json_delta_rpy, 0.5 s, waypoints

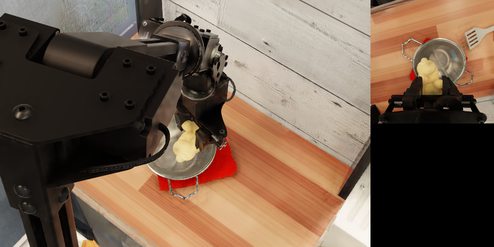R 261 69 69, 1 0 -100, 27 96 0, 30. Camera -7 -111 618, 42 31 -86, 59 -80 0

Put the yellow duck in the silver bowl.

{"arm": {"position": {"x": -8.6, "y": 15.7, "z": -3.8}, "rotation": {"roll": 0.0, "pitch": 0.0, "yaw": 2.1}, "grip": 0.45}}
